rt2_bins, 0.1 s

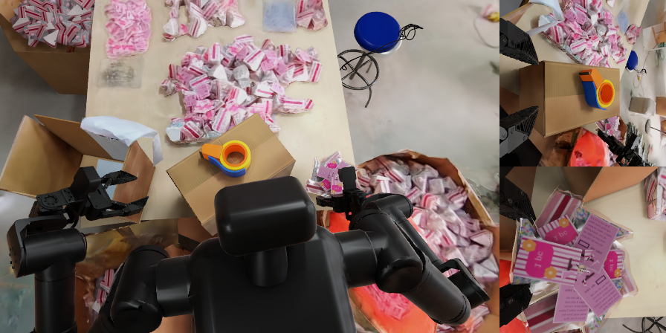R 233 -314 115, 38 8 -92, 4 -100 -7, 74. L 270 292 450, 31 -64 -70, -90 -44 1, 64. Camera 3 27 1342, 30 -4 -95, -15 -99 0

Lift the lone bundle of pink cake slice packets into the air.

0 143 129 140 124 123 138 163 128 128 128 128 128 128 83
